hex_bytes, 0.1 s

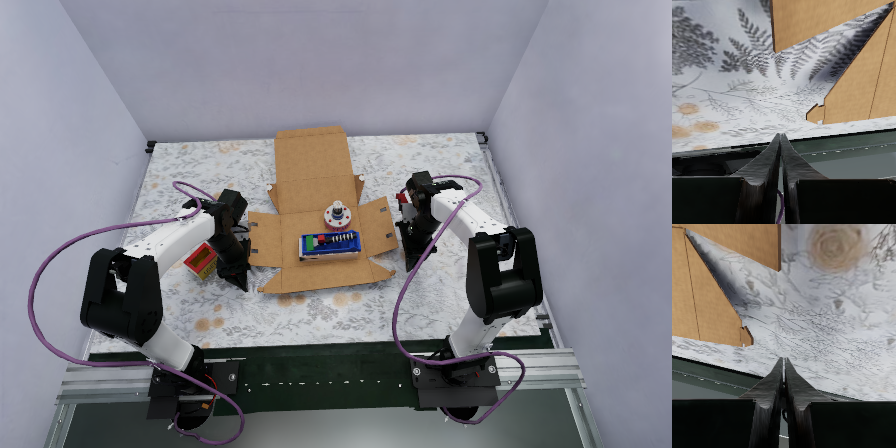R 180 846 398, -20 98 -5, 97 21 13, 0. L -233 850 346, 16 98 -11, 98 -15 12, 0. Camera 913, 0 85 53, 100 1 0

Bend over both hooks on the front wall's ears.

7FB7F38388077F17FAFFF8078118367FF7F4807FFF
